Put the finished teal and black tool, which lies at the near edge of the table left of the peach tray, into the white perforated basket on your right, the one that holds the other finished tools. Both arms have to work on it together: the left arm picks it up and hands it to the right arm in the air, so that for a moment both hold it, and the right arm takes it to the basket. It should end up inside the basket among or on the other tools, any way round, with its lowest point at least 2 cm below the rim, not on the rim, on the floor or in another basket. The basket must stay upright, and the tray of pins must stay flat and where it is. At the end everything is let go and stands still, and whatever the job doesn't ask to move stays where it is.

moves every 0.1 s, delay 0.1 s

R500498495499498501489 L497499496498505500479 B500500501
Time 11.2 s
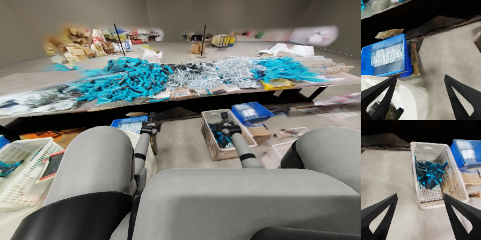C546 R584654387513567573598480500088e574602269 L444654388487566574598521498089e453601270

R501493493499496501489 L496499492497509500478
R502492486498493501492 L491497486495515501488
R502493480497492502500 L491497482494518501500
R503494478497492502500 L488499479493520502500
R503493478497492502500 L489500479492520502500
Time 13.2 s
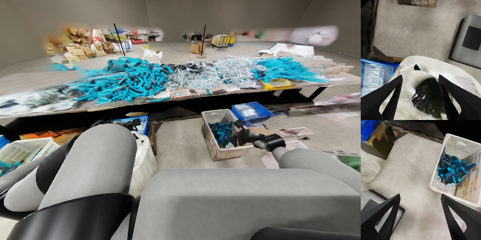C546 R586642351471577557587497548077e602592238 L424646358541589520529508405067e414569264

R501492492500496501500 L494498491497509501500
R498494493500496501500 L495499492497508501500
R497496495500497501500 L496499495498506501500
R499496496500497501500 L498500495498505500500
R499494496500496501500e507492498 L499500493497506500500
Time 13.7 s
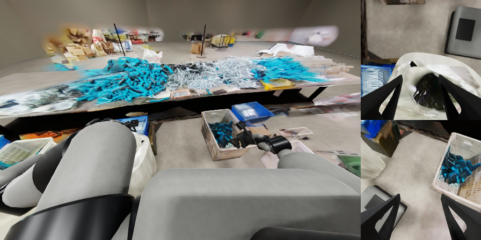C546 R587640346467577554585499553077e603590235 L422644355542590511516504401067e414567265

R499494495500496501500e508491497 L497500492497507500500
R499494496500497500500 L498499494498506500500
R499496499 L500500497499503500500
R498497500 L503501498
R499497501 L503502498
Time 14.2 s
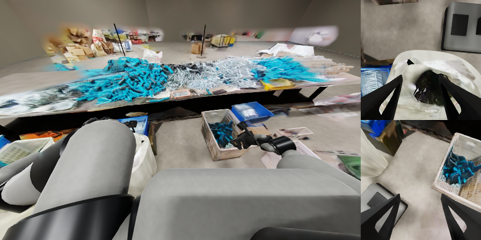C546 R587639344465577553583500556077e605587233 L420643352541591505509502400067e414566266

R499497501 L502502498
R499497502 L502502498
R499497502 L503502498
R499497502 L502502498
R499497502 L501501499
R500498501
hold
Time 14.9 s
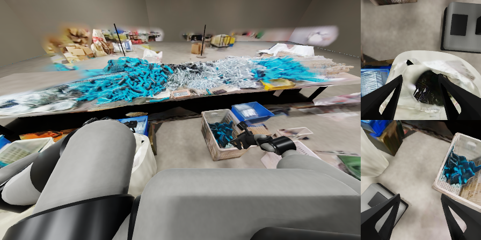C546 R586639344464577552583501556077e605587233 L420644352541591505508502400067e414566267

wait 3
B505500501
B510501500
B515501500
B518501500
B519501500
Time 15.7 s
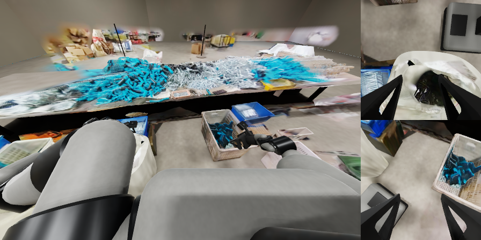C546 R586639344464577553583500556077e605587233 L420644352541591505508501400067e414566266

B519501500
B519502500
B519502500
B520502500
B520502500
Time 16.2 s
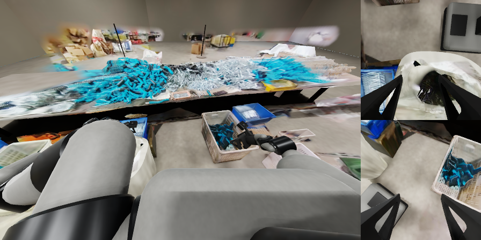C546 R586639344464577553583500556077e605587233 L420644352541591505508501400067e414566266

B520502500
B520502500
B519502500
B519502500
B519501500
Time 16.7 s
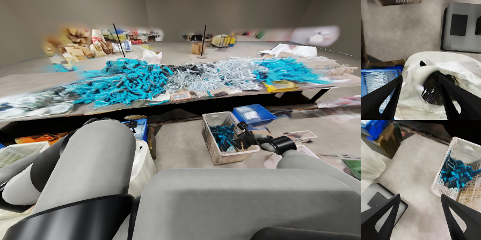C546 R586639344464577553583500556077e605587233 L420644352541591505508501400067e414566266

B519501500
B520501500
B520502500
B520502500
B519502500
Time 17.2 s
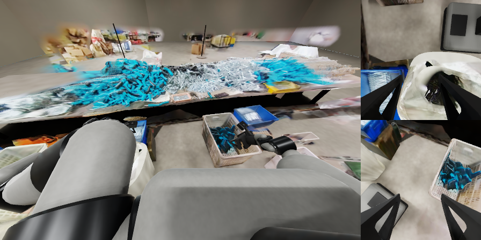C546 R586639344464577553583500556077e605587233 L420644352541591505508501400067e414566266

B519502500
B519502500
B519502500
B520502500
B520501500
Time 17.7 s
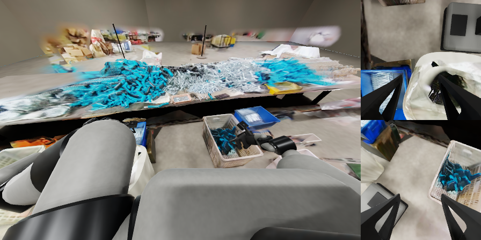C546 R586639344464577553583500556077e605587233 L420644352541591505508501400067e414566266

B520501500
B520501500
B519502500
B519502500
B519502500
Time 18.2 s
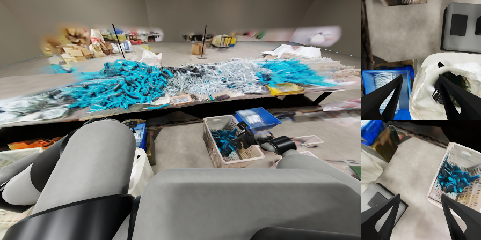C546 R586639344464577553583500556077e605587233 L420644352541591505508501400067e414566266

B519502500
B520502500
B520502500
B520502500
B520501500
